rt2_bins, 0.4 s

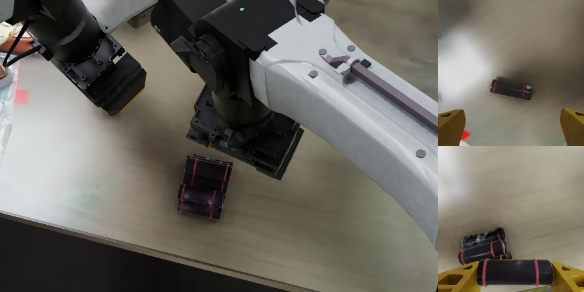R 277 3 83, 8 -7 -99, -24 -97 5, 51. L 337 188 84, 21 -11 -97, -53 -85 -2, 75. Camera 2 0 703, 40 5 -92, 21 -98 4

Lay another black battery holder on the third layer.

0 96 151 128 126 121 145 146 129 131 118 129 128 105 54
